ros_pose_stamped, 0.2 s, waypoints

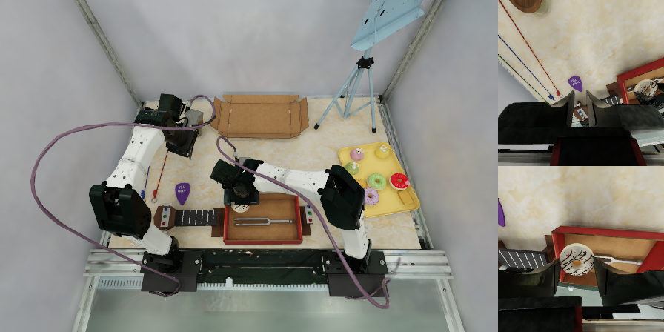R 189 71 92, 30 11 -95, 2 -99 -11, 66. L 330 256 188, 34 -15 -93, -42 -91 0, 24. Camera -162 0 960, 50 4 -87, 1 -100 -4
right_pose: {position: {x: 0.1895, y: 0.0708, z: 0.0917}, orientation: {x: -0.987, y: -0.003, z: -0.152, w: 0.056}}
right_gripper: {position: 0.0658}
left_pose: {position: {x: 0.3296, y: 0.2557, z: 0.1885}, orientation: {x: 0.960, y: -0.209, z: 0.184, w: 0.039}}
left_gripper: {position: 0.0238}

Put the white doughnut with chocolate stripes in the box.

right_pose: {position: {x: 0.1958, y: 0.0722, z: 0.0925}, orientation: {x: -0.983, y: 0.007, z: -0.179, w: 0.050}}
right_gripper: {position: 0.0555}
left_pose: {position: {x: 0.3296, y: 0.2558, z: 0.1884}, orientation: {x: 0.960, y: -0.209, z: 0.184, w: 0.040}}
left_gripper: {position: 0.0239}
